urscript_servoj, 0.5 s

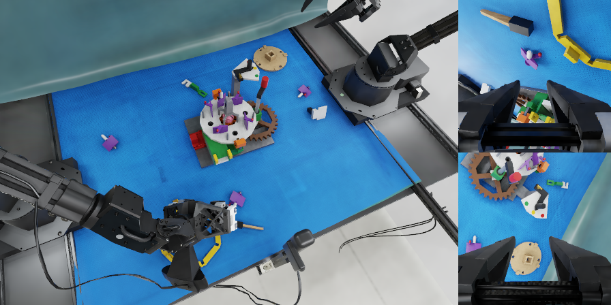R joints -17 -47 37 0 62 -55, 72 -239 298, 18 56 -81, 74 47 49, 39. L joints -41 14 30 56 40 33, -184 86 72, 21 -59 -78, 50 75 -43, 29. Camera -331 135 646, 42 -20 -89, -39 -92 2
servoj([-0.3005, -0.8253, 0.6380, 0.0026, 1.0862, -0.9675]) # right
rq_move(102) # right
servoj([-0.7211, 0.2363, 0.5220, 0.9787, 0.6944, 0.5766]) # left
rq_move(138) # left

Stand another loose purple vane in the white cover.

servoj([-0.3038, -0.8252, 0.6381, 0.0056, 1.0862, -0.9722]) # right
rq_move(96) # right
servoj([-0.7231, 0.2836, 0.5068, 1.0457, 0.6590, 0.5744]) # left
rq_move(142) # left
